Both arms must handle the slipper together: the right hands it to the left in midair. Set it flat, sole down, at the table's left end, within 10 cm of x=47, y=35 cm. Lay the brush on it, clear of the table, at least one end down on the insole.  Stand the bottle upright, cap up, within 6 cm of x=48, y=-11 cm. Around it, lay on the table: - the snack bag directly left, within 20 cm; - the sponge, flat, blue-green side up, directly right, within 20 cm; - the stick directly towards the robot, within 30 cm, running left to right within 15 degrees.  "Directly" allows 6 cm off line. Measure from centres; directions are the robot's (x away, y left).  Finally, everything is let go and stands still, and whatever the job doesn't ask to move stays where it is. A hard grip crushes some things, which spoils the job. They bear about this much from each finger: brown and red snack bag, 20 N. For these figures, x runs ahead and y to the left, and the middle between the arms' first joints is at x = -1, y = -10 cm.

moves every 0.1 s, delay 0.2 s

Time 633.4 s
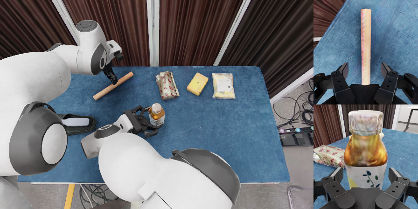C567 R503699323578538551555500416085e511582240 L446701372500600500561500421062e435580269

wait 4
R492491495
R486482491
R479470487
R476461483498500501500
R474457480497500502500
R482468485497501502500
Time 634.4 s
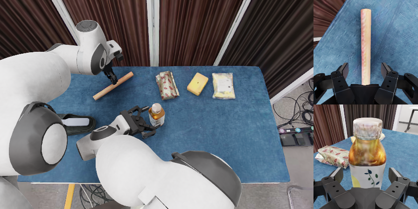C567 R499695321577538552556500417085e511580238 L446701372500600500561500421062e435580269

R489466488496500503500
R496463491495499504500
R498458491493498505500
R500466492494499505500
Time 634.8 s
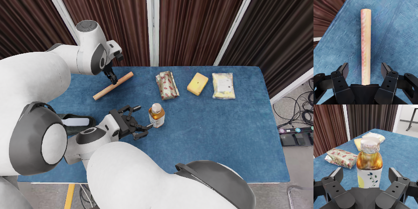C567 R492684318575541553558499418085e514575233 L446701372500600500561500421062e435580269

R508467498493498506500
R517469504492497508500
R524469510491497509500
R521477508492498508500
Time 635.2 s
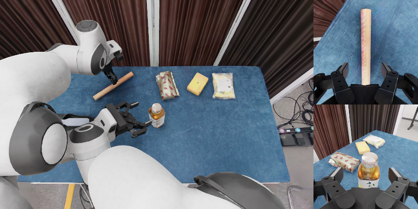C567 R491672318572545552560498420085e521568229 L446701372500600500561500421062e435580269

R526482511492497509500
R529489514491496510500
R534491518490495511500
R529494515492496509500
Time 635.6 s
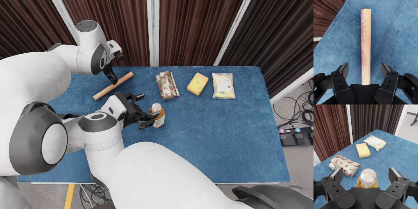C567 R497664321569551551562496421085e529562225 L446701372500600500561500421062e435580269

R530497516492496509500
R530501517492495510500
R533504521491495511500
R527504517492496509500
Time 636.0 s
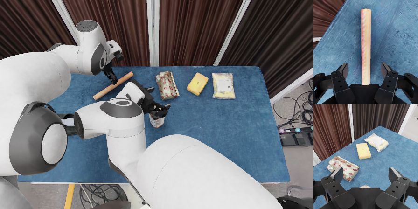C567 R508661328562561550566495425085e538558223 L446701372500600500561500421062e435580269

R528506518492496510500
R528510519491495510500
R530513522491495511500
R525510518493496509500
